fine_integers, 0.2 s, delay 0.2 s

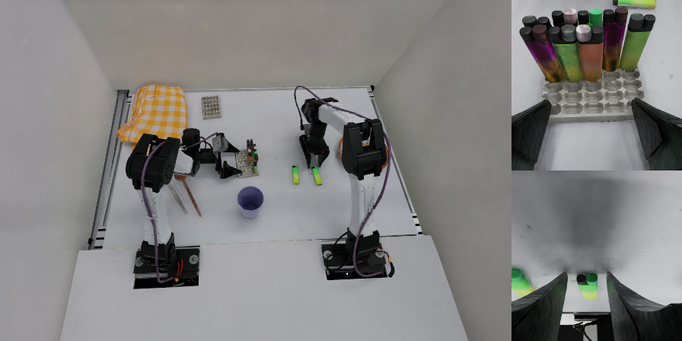R 346 -220 13, -18 -1 -98, 12 -99 -1, 40. L 362 74 27, 10 -98 -17, -99 -10 0, 90. Camera -153 38 917, 47 -3 -88, -4 -100 2
34616,-22014,1264,31217,1841,-2898,4010,36159,7425,2698,14123,-12777,11952,9008

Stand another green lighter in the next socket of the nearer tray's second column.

34622,-22012,1262,31212,1867,-2918,748,35973,7518,1812,14501,-12749,11689,8964
